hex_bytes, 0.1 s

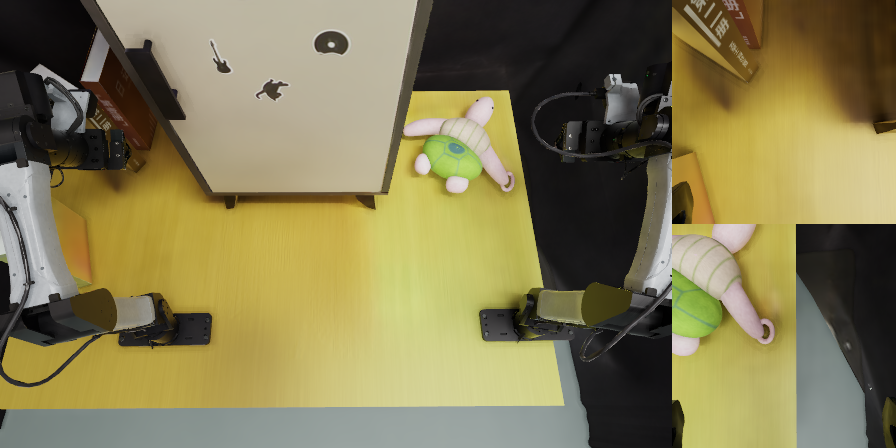R 451 708 437, -3 88 48, 100 2 2, 98. L -440 710 425, -2 88 47, 100 1 2, 98. Camera 1014, -1 93 37, 100 1 0

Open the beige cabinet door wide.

80080080080080080000084087579C7648D382B000
